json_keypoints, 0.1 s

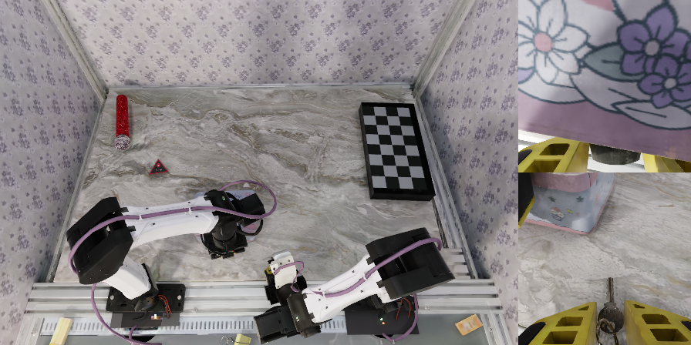R 66 -38 44, 79 27 -55, 32 -95 -1, 16. L 111 93 43, -6 3 -100, 26 -97 -4, 31. Camera -175 0 952, 51 1 -86, 0 -100 -1
{"right": {"points": [-28.7, -70.7, 110.4, 60.2, -21.4, 44.1, 71.6, -55.4, 43.8]}, "left": {"points": [118.2, 89.7, 163.1, 117.6, 67.9, 42.4, 104.3, 117.5, 44.4]}}

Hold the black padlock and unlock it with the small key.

{"right": {"points": [-49.7, -39.8, 111.2, 44.0, 8.1, 51.5, 53.0, -21.2, 50.1]}, "left": {"points": [118.1, 89.6, 163.1, 113.5, 83.1, 42.9, 108.3, 102.4, 43.8]}}
